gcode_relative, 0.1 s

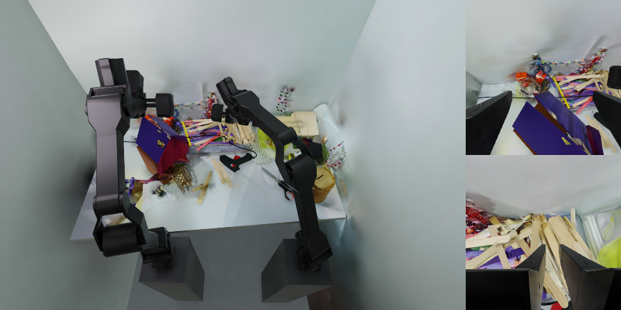R 484 0 138, 56 -3 -83, -11 -99 -4, 14. L 351 270 339, 75 -2 -66, -1 -100 2, 86. Camera -178 23 863, 56 -1 -83, 1 -100 2

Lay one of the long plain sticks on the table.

T1 G91 G1 X-1.4 Y5.5 Z-1.7 A-0.4 B1.0 C-0.9 S14.3
